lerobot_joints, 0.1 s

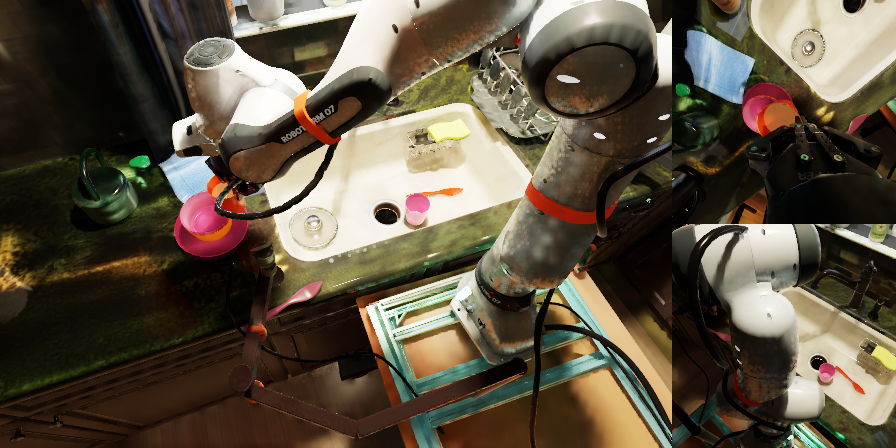R joints 40 6 21 -123 -5 135 -72, 288 506 167, 7 9 -99, -70 -70 -11, 4. Camera -244 431 825, 52 -13 -84, -25 -97 0
{"j1.pos": 40.5, "j2.pos": 5.8, "j3.pos": 20.5, "j4.pos": -122.6, "j5.pos": -4.8, "j6.pos": 134.8, "j7.pos": -72.1, "grip.pos": 4}

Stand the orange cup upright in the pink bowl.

{"j1.pos": 40.4, "j2.pos": 5.0, "j3.pos": 20.7, "j4.pos": -122.7, "j5.pos": -5.4, "j6.pos": 134.9, "j7.pos": -73.2, "grip.pos": 0}
